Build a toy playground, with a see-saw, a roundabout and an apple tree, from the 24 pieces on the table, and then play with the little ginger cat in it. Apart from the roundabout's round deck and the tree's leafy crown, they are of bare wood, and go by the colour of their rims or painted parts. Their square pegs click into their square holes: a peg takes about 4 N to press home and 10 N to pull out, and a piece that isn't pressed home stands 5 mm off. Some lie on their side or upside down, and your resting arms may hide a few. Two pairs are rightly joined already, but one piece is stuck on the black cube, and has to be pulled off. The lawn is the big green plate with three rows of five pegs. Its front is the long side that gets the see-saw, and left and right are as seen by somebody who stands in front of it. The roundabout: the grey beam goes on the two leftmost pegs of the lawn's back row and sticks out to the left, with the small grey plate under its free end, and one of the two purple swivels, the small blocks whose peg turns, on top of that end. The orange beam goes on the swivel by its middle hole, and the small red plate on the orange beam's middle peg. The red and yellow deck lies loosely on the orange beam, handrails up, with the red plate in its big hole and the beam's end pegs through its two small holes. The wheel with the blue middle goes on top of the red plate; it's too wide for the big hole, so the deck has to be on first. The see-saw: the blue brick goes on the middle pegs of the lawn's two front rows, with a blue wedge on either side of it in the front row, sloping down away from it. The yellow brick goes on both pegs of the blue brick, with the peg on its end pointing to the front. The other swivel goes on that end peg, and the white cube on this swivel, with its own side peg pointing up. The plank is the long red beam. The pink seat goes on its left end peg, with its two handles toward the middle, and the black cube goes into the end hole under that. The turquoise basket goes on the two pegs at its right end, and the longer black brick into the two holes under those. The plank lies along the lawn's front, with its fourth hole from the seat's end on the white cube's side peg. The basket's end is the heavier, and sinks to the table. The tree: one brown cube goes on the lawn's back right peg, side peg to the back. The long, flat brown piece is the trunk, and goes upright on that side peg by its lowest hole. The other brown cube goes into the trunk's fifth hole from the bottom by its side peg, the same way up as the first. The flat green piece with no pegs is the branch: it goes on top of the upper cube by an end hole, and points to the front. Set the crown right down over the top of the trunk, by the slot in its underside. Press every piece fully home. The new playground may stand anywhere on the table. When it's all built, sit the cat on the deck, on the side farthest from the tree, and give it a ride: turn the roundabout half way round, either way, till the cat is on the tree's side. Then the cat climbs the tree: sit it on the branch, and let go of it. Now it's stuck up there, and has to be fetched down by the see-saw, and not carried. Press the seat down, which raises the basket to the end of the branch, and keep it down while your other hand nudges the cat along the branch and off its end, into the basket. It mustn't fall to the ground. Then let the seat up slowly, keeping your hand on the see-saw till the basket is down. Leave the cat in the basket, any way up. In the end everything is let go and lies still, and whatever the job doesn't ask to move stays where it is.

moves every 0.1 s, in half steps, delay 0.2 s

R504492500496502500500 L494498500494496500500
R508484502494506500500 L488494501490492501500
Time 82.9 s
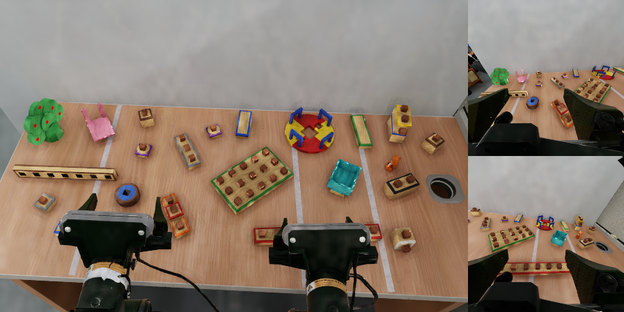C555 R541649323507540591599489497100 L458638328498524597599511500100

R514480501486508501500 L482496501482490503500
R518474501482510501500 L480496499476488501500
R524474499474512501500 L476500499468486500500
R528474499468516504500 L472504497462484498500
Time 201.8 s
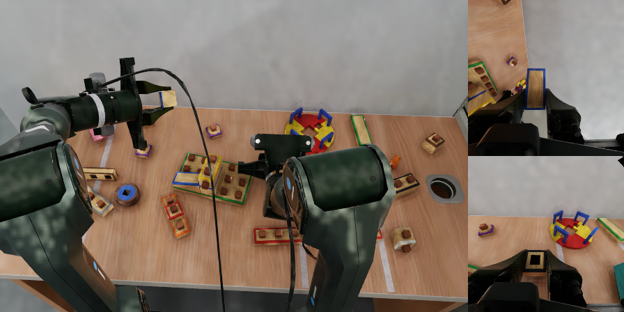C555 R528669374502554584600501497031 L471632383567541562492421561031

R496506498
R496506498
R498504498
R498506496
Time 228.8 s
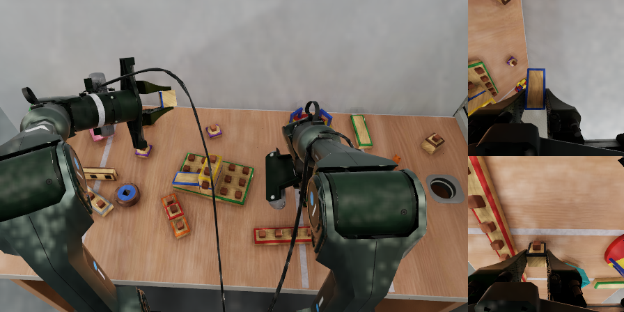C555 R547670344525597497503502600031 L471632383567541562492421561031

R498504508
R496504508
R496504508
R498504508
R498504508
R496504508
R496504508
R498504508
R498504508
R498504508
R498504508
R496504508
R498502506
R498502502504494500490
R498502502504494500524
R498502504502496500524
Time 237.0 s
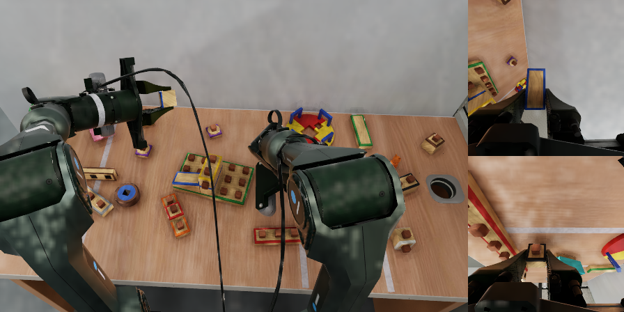C555 R547667345547588502504495600031 L471632383567541562492421561031

R461422516543502524490
R451430517544502528490
R439444517540502534490
R431452518538504538490
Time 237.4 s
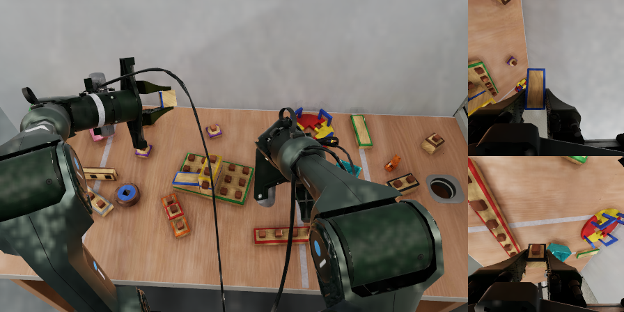C555 R544656346538591519507477597031 L471632383567541562492421561031

R425460518534504542490
R419464518532504544490
R415468518530504546490
R413468519528506547490
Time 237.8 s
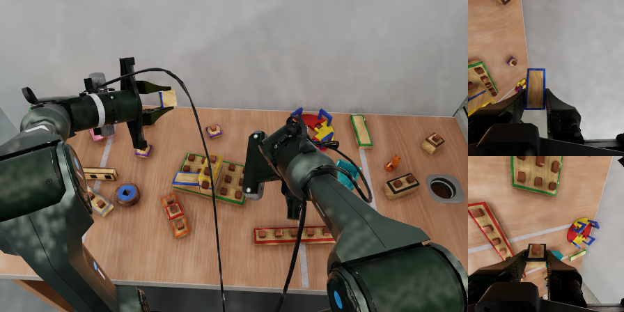C555 R534652347520592534516463592031 L471632383567541562492421561031

R413466521526508547490
R415466520527508549490
R417462520525510549490
R419460520525510549490
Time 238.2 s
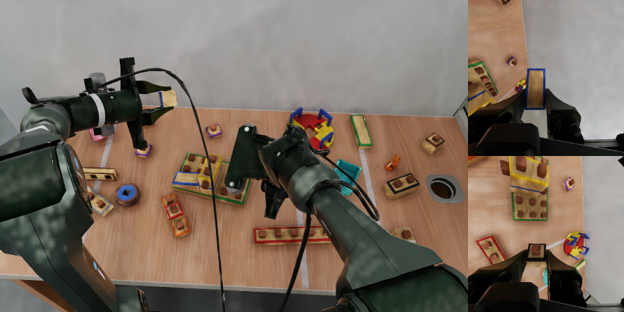C555 R523651349500590544529458586031 L471632383567541562492421561031

R421456522523512549490
R425454522523514551490
R429452522523516551490
R435450521521516551490
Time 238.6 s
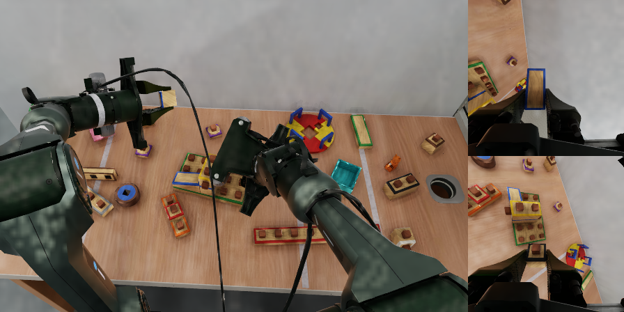C555 R512649351483583553545459579031 L471632383567541562492421561031

R441448523521518549490
R445446523519520549490
R453446524518522547490
R459446524516524547490
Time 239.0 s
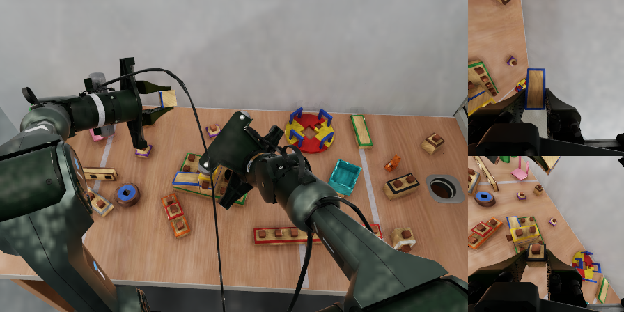C555 R504646354470573561563467571031 L471632383567541562492421561031

R467448524516524547490
R471448524516526545490
R481450525516528545490
R487452525514528543490
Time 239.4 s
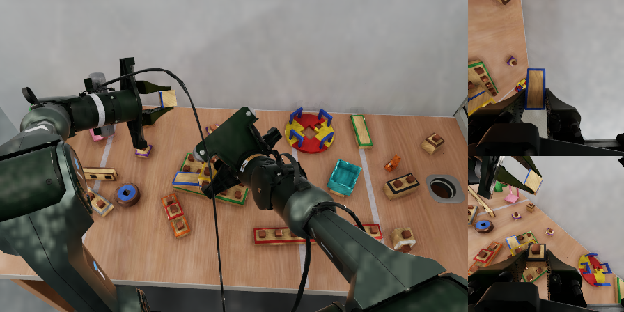C555 R500642357465562570578479558031 L471632383567541562492421561031

R495456524514530543490
R499460524512532541490
R507466524512534539490
R513470523510534538490
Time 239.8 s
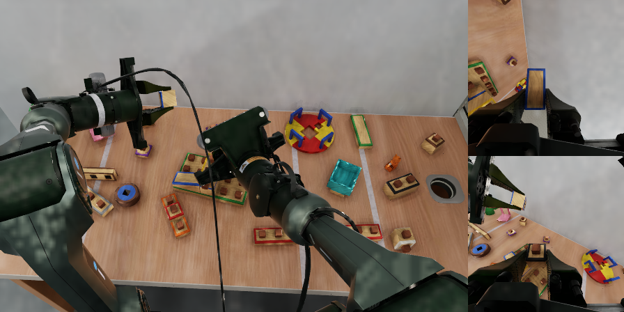C555 R501638360466551579590494542031 L471632383567541562492421561031

R523476521510536534490
R527478519510536534490
R535484516510540532490
R539488514510540530490
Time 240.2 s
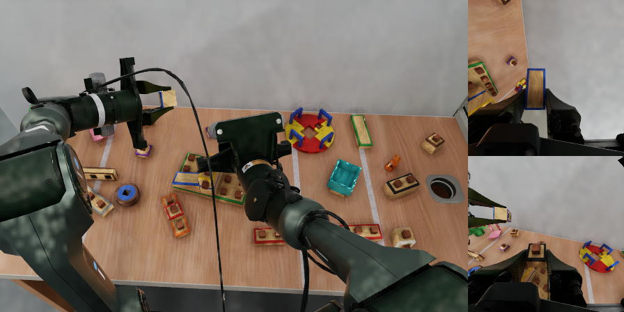C555 R505638362476543587597509522031 L471632383567541562492421561031

R545494510507542526490
R548500507507542524490
R554508501505544520490
R558514497505546516490
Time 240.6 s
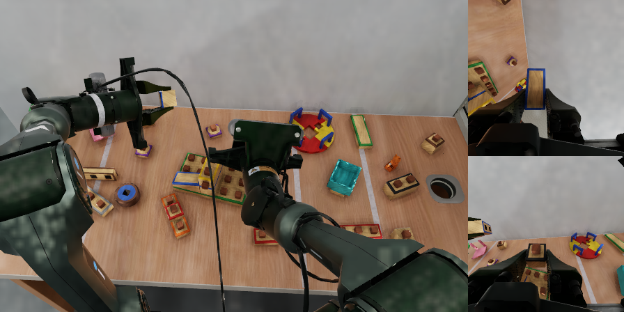C555 R514640364493540592598521498031 L471632383567541562492421561031

R560524491503546512490
R561532489500546506490
R538518492502530504490
R534524490498526498490
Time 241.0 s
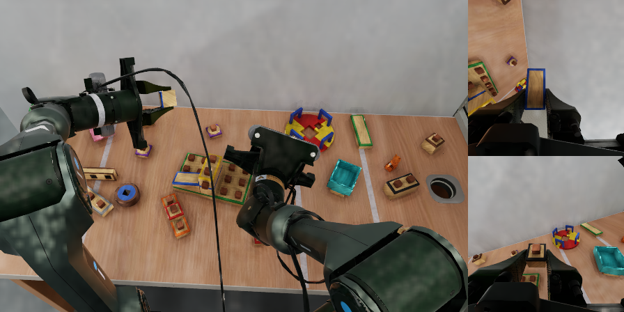C555 R525646362516541590593525472031 L471632383567541562492421561031

R531536488496524494490
R524530493496520496490
R520540491492516492490
R514546491487514489490
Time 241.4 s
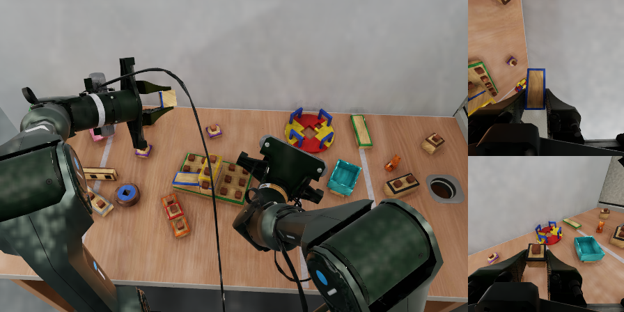C555 R533653359531544584588519457031 L471632383567541562492421561031

R512548491487510487490
R508544492487508489490
R502534496491504490490
R500528498494504492490
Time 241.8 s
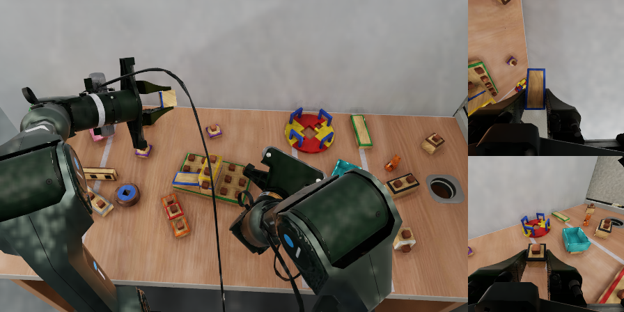C555 R537662356541548577586507450031 L471632383567541562492421561031

R496520500496502494490
R492516502
R488512507502500500490
R488510509
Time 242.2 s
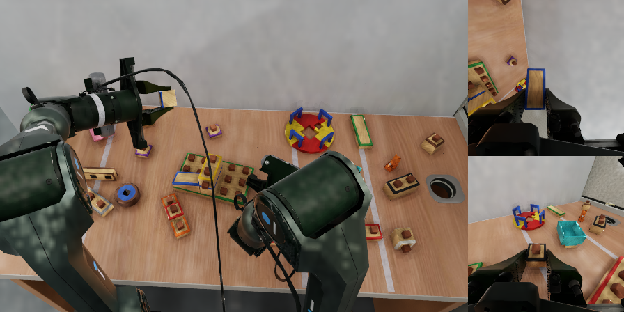C555 R539668354546551573585498448031 L471632383567541562492421561031

R486508509504496500490
R483502511504496502490
R483502511504496502490
R483506511504496504490
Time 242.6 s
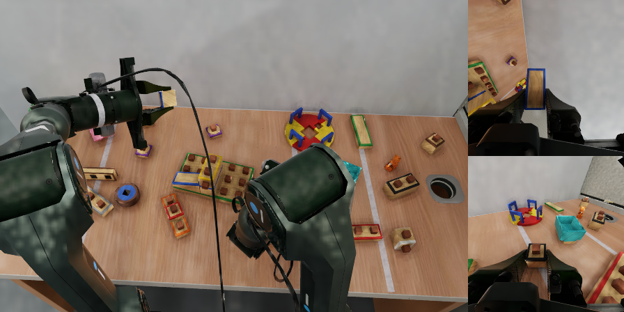C555 R539671354548551572584498446031 L471632383567541562492421561031

R483506511504494504490
R480506509502494504490
R480506509500494504490
R480506507498494504490
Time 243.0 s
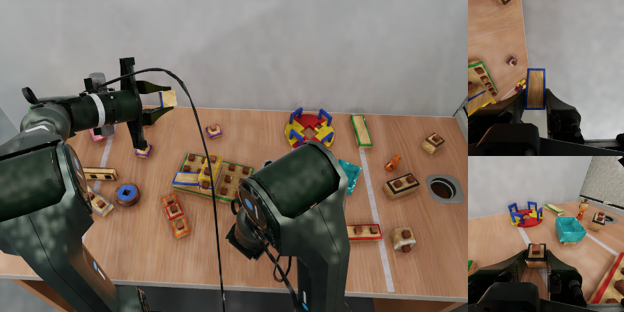C555 R539671354548548573584498446031 L471632383567541562492421561031

R478506507498494504490
R478506507498494504490
R482506507498496504490
R484506507
R484506507
R486506505
R490504503
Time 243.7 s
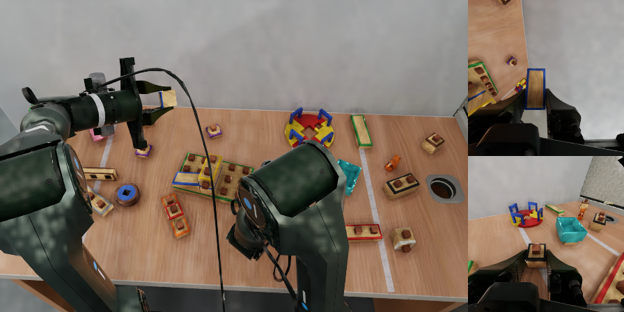C555 R539671355547548574584499447031 L471632383567541562492421561031

R494502500
R496502500
R496502498
hold
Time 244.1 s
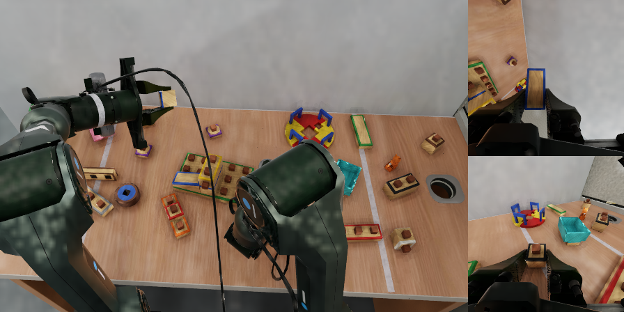C555 R538671355546548574585499447031 L471632383567541562492421561031

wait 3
R500502498498500502523 L504492496500504506490
R500502498498500502523 L508484494503510510490
R500502498500500502520 L509490485503514520490
R512484505508502496500 L511496479505520528490
R508466492512504493500 L513510473506524534490
R497458472510504493500 L511520471506526540490
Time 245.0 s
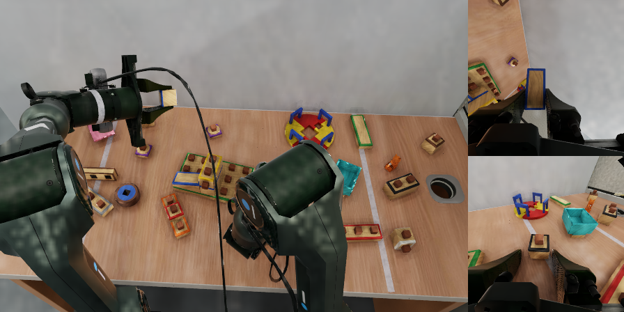C555 R536674354543554572586499449053 L472631382567546558501421561031

R488458459506504496500 L506528470508528542490
R491462452504506498500 L500534470508528544490
R502474466502506498500 L497536472510528546490
R511484479502506496500 L495538474510530546490
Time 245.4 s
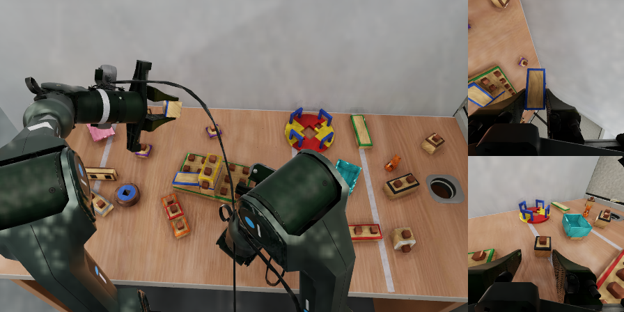C555 R532668350543551574586500450053 L474636377566557549526422557031

R513490489502506496500 L491538474510530544490
R514492493502504496500 L489540475510530542490
R514492495 L487538475510530542490
R514492495 L487538475510532542490
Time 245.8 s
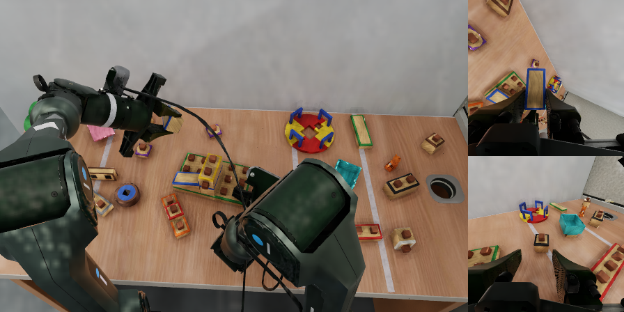C555 R531667348544551574586500449053 L473642373559569541551428547031

R512492497 L483538475510534542490
R508496498 L481538475510534540490
R504498498 L481538477510534540490
L481536477510534540490
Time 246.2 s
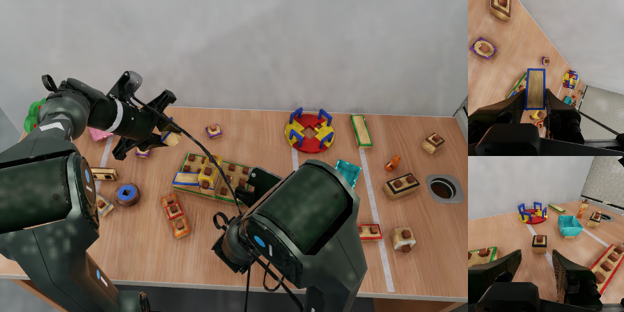C555 R533666348545550574586499448053 L472648369552579534572439532031

L479534479510536538490
L477532481510536538490
L477532481510538536490
L477532483510538536490
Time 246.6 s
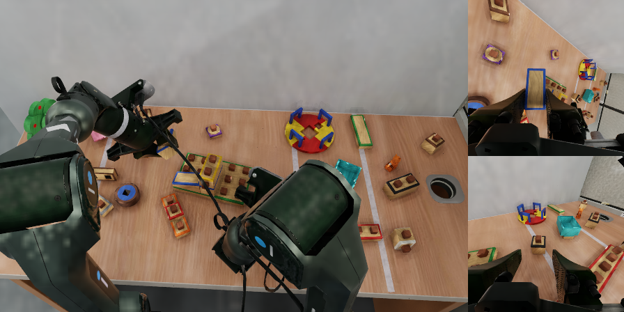C555 R533666348546549574585499448053 L469653366543586528587453514031

L477532483510538536490
L477532485510540536490
L477532487510540534490
L475530487508540534490
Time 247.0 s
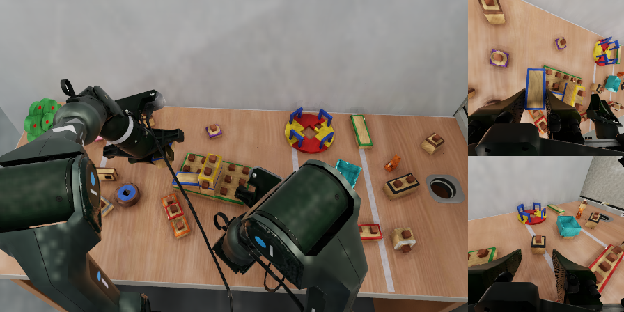C555 R533666348546549574585499448053 L466659363533592524595468493031

L475530489508540532490
L477532489508542532490
L479534489508542530490
L480536491505540528490
